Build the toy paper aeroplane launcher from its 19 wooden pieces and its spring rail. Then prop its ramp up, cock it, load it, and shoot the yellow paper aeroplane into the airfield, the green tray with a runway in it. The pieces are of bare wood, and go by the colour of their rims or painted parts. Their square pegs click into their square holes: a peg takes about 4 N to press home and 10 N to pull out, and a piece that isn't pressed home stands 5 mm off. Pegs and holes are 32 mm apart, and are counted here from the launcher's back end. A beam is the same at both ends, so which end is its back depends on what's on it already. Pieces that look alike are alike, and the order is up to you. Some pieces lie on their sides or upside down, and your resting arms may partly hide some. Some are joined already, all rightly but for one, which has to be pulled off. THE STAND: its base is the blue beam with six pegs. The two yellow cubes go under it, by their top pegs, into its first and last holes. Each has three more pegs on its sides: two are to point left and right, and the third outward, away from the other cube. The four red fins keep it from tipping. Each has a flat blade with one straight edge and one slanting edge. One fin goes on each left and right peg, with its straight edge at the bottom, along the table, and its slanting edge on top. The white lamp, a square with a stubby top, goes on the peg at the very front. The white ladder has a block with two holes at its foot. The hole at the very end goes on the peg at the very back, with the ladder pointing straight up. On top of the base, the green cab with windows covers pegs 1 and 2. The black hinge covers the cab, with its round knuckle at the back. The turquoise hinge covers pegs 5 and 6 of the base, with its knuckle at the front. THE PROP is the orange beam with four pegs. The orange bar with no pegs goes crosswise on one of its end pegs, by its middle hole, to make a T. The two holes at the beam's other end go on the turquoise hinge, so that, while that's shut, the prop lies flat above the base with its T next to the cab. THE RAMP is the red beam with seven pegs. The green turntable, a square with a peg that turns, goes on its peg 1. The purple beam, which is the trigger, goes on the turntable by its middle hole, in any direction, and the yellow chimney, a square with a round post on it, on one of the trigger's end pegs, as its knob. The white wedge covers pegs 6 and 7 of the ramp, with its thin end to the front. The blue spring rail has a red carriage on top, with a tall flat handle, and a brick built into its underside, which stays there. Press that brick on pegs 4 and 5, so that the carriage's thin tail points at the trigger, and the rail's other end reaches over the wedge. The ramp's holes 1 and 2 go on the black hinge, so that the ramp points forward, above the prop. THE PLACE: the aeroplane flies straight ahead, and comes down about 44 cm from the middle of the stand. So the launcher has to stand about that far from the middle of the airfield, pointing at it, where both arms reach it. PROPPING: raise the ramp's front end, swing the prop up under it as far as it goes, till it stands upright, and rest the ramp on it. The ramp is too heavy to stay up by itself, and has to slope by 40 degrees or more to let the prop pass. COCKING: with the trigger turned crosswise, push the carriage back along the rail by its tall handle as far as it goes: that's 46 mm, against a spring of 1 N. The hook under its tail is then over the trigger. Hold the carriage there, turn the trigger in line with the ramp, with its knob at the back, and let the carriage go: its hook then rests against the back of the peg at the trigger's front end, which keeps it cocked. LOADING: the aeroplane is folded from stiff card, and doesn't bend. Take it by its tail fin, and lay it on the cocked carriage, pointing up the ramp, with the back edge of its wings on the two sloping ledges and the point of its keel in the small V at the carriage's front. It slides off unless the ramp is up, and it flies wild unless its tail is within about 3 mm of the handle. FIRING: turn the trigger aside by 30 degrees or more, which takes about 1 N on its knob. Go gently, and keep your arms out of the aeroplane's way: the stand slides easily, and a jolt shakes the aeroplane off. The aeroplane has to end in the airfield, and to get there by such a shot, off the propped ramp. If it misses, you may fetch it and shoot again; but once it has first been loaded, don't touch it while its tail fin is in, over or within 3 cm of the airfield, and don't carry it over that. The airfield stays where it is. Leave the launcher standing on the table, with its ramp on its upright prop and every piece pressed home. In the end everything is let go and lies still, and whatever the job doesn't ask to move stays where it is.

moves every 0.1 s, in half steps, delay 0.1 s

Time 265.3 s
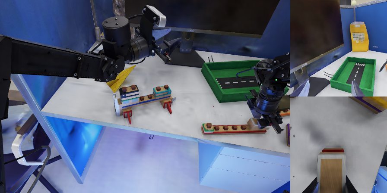C544 R601626342526596502504501400031 L524562378585491552553514416053

hold
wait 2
R497514495498500502490
R493522491495500503490
R493522491
R492524489495500505490
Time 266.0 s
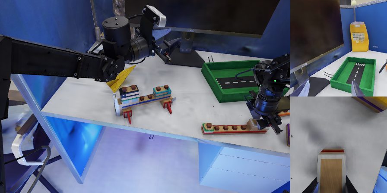C544 R601627342526596501504500400031 L524562378585491552553514416053

R488526486493500507490
R486526484491500509490
R488522484491500509490
R488520484493500507490
R492514489495500505490
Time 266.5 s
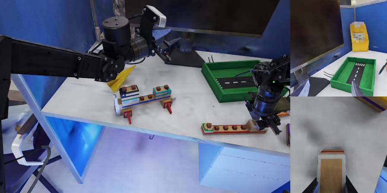C544 R601628342527596501504499400031 L524562378585491552553514416053

R495508495497500504490
R495508493
R493510493
R491510493
R491510493
R491510493
R493510493
R493508493
R493508493
R493508493
R495508493
R495508493
R493508493
R493508493
R495508493
R495508493
R493508495
R496502497500500502490
R500496502502500498490
R500496502502500500523
R500498502502500500523
R500498502502500500519
R501496504
R501494504
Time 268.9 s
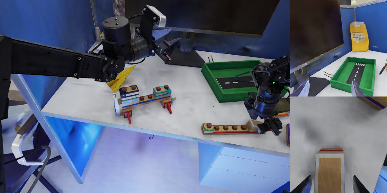C544 R600628341526597500504499400052 L524562378585491552553514416053

R501494504
R501494504
R497470504
R493446503
R526434502
R561436501
R578454496496500501527
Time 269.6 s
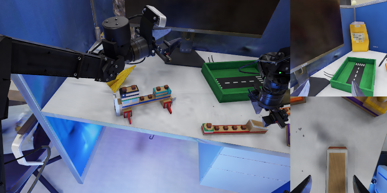C544 R603619343526596503504502400052 L524562378585491552553514416053

R572472493495496503527
R568484492495494503515
R541490496496496501500
R544492493
R556494488
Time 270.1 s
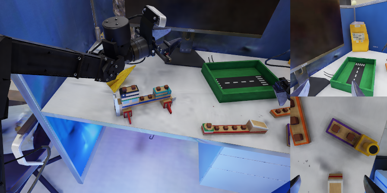C544 R619612342526597502503501400079 L524562378585491552553514416053

R573492485498498502500
R546496491
R542500488
R553502484
R572504477500496500500
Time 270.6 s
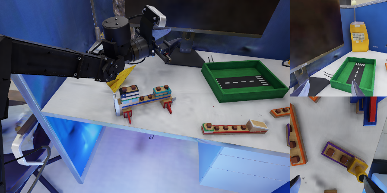C544 R633611339525597501504500400079 L524562378585491552553514416053

R547502487
R544506489
R553508484
R571512475
R547506485
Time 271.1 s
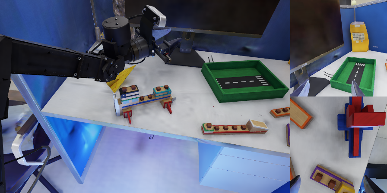C544 R646613333525597501505500400079 L524562378585491552553514416053

R536506487
R536508487
R541510482500498498500
R535506485
R528504492
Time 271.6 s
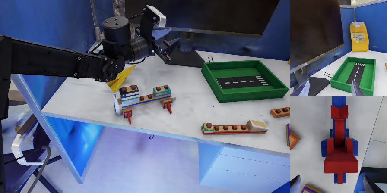C544 R656615328525597501505499400079 L524562378585491552553514416053

R517502497
R512506500
R512510500
R512512500
R510512500
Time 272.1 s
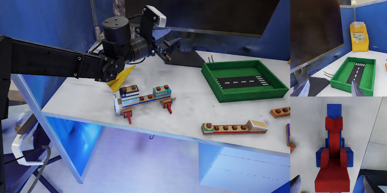C544 R660617327525597501506499400079 L524562378585491552553514416053

R510514500
R508514499
R506508501
R502504502
hold
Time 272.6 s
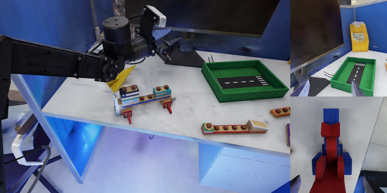C544 R661619326525597501506500400079 L524562378585491552553514416053

hold
hold
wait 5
R504514501
R506524501
R506526501
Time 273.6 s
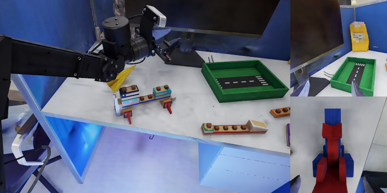C544 R662621326525597502506500400079 L524562378585491552553514416053

R506516501
R506512501
R506512501
R504514499
R504514499
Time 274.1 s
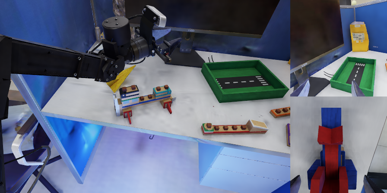C544 R663625326525597502506500400079 L524562378585491552553514416053

R506514501
R504510501
R502506500500500498460
R500504500500500498460
R500502500500500500460
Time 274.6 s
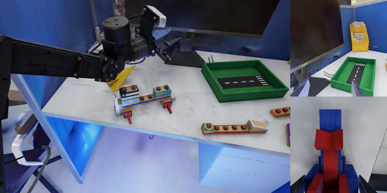C544 R664627327526597502506500400061 L524562378585491552553514416053

R498504500500500500460
R498504500500500500460
R498504500500500502460
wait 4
R500476498
R500452498
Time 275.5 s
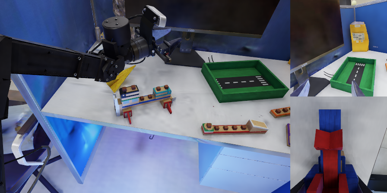C544 R664627326526597502506500400057 L524562378585491552553514416053

R471436518
R445428540
R430442550
R433458540502504498490
R439466531502506498490
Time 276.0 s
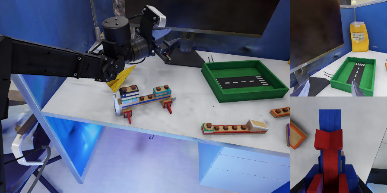C544 R653617334523597502508500400057 L524562378585491552553514416053

R463474515501506496490
R461474514
R449474518501504496490
R434470524
R457476518
